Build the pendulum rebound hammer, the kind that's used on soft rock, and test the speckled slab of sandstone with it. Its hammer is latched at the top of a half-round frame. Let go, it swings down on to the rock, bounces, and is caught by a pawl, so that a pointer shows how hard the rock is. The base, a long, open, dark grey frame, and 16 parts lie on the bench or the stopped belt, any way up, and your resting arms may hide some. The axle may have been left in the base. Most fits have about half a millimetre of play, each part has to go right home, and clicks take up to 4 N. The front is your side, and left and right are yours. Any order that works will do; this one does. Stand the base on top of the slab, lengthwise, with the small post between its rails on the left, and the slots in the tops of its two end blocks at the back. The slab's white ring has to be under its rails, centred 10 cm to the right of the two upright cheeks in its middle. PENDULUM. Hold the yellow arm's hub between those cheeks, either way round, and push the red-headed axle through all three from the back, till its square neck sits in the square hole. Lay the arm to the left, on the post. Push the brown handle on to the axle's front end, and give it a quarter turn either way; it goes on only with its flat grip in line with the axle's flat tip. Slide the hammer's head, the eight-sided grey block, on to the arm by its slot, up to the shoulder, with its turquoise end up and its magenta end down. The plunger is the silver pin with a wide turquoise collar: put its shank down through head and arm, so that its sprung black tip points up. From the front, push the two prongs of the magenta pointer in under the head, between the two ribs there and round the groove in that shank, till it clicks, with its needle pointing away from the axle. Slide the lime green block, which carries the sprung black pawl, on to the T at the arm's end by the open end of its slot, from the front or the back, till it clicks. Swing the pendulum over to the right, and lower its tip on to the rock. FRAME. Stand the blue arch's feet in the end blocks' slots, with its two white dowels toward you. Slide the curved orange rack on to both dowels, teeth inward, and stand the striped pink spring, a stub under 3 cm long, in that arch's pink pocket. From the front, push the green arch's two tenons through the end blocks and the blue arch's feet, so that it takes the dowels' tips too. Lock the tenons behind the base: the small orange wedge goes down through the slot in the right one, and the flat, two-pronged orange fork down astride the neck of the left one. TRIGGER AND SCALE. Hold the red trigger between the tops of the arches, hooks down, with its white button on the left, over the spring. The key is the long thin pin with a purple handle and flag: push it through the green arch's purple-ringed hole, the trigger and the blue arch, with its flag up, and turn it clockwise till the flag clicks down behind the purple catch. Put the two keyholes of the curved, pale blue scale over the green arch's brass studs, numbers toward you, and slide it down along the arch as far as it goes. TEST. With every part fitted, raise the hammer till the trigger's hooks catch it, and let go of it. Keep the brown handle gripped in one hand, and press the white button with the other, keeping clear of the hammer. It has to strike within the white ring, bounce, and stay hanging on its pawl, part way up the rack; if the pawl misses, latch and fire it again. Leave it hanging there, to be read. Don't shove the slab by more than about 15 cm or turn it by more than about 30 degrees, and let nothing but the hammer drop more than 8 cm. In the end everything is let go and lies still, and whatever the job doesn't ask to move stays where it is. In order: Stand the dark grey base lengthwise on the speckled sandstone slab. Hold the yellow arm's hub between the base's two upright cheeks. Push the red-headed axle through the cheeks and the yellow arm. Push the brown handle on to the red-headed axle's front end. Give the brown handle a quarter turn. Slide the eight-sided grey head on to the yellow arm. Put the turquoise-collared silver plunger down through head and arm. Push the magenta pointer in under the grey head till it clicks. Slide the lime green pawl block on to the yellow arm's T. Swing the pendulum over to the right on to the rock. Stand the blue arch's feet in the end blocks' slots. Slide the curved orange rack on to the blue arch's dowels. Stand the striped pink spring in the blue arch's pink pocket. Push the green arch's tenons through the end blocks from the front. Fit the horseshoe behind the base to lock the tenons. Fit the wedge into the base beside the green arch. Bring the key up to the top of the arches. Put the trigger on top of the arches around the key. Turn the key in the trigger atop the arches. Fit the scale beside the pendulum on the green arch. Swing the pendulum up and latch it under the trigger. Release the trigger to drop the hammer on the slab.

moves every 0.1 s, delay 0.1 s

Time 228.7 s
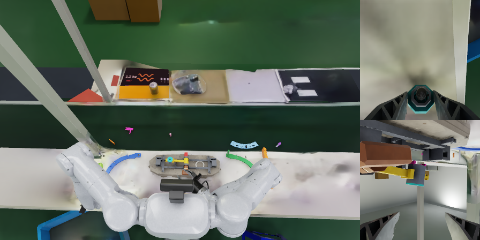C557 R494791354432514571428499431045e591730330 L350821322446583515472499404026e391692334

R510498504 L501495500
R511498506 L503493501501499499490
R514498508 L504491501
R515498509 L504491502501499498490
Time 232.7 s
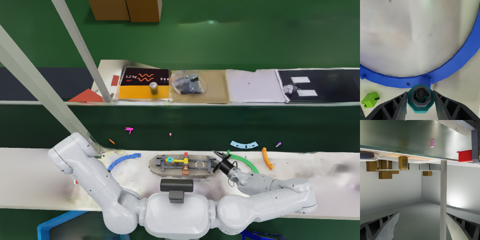C557 R536786380431514571428499431045e610711303 L391796337481597518488516402026e408655324

R505501502 L512496506501499498490
R502502500 L513496506501499497490
L514495506500499496490
L514495506501499496490
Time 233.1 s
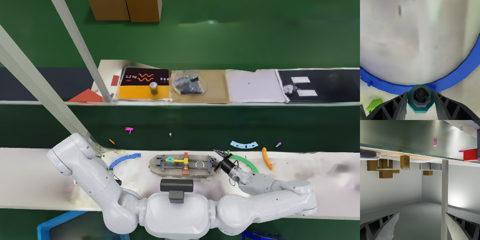C557 R538786381432514572428499431045e611712301 L396794339485597518491517402026e409653322

L513495507501499497490e498496491
L514496506500499497490
L514495507501499496490
L513496505501499497490
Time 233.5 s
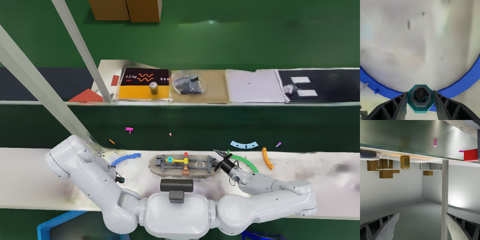C557 R538786381432514572427499431045e611712301 L401792341490598519493518402026e409651320

Re501503495 L512496505501499497490
Re501504494 L513496505500500497490
R502501499 L513495506500499497490
L514495507500499496490
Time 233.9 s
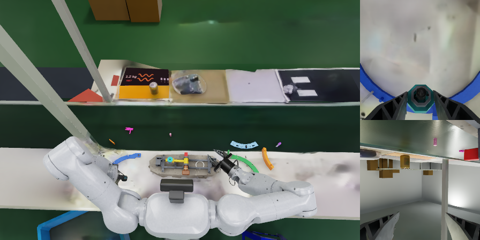C557 R538786381432514572428499431045e611713300 L406791343493598519495519402026e409650318

L515495506501499496490
L513495507501499497490
L514496506500499497490
L512496506500500497490
